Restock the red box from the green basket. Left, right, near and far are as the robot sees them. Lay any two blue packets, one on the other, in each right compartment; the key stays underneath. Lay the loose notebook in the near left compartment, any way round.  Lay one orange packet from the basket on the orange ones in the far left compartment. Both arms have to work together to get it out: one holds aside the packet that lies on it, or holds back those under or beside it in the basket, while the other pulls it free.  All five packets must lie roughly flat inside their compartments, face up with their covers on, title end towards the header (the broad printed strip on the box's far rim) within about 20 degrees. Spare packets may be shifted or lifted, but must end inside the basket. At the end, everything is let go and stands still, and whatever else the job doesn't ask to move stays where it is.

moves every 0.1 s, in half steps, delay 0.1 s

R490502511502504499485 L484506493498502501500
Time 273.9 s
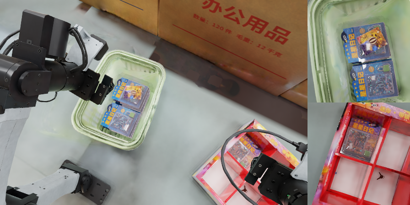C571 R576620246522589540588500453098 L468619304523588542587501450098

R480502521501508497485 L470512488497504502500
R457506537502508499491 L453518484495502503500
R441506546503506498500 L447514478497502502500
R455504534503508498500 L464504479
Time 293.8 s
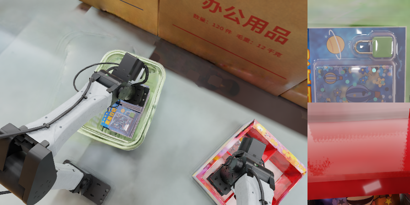C571 R563686242502600498426501433066 L486675316511594531594500467083

R503514505 L494522497
R503512505 L494520497
R503512505 L494518497
R503512505 L495512499
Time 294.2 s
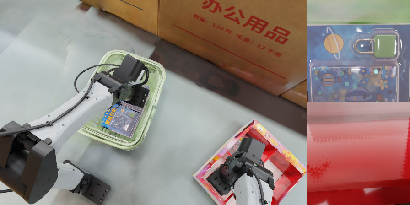C571 R563686242503600498426501433066 L486676315511595530594500467083

R503510505 L496510500
R502506503 L496510500
L496510500
L496508500
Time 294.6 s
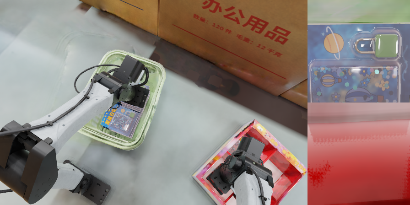C571 R563688242502600498426501433066 L485677315510595530594500467083

L497504502
hold
hold
hold
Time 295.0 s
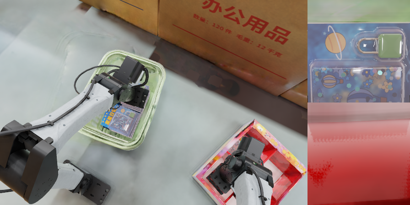C571 R563688242503600498426501433066 L485678315510594531595501468083

hold
hold
R500500500498500501514 L499500498498500501473
R499500498498500501508 L499500498498500501473
L499500498498500501485
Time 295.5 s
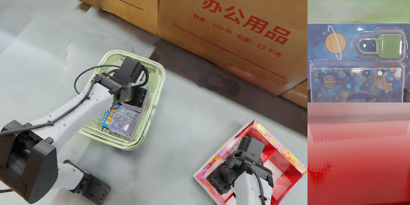C571 R563688242502600498426500433072 L485678315510595531595501468070

L499500498498500501488
L499500498498500501489
L501500497498500501489
hold
hold
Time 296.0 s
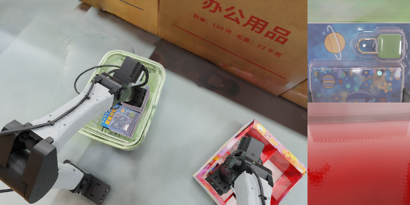C571 R563688242502600498426500433074 L485678315510595531595501468068

R501496502
R504478484492494498500
R506458464480488498500
R503430470482484497500 L494482490495500503490
